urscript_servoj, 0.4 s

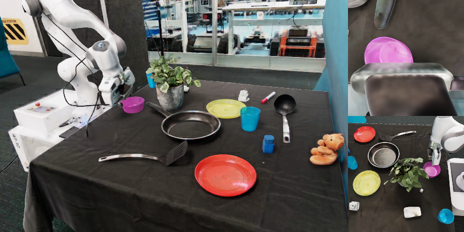R joints -4 -33 -17 -168 11 133 20, 296 -62 79, 2 29 -96, 0 -96 -29, 66. Camera 1007 -916 533, -42 78 -46, 90 44 -7
servoj([-0.0670, -0.5703, -0.3003, -2.9359, 0.1912, 2.3190, 0.3520])
rq_move(47)

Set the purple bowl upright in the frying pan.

servoj([-0.0676, -0.5452, -0.2905, -2.9238, 0.1918, 2.3214, 0.3554])
rq_move(50)
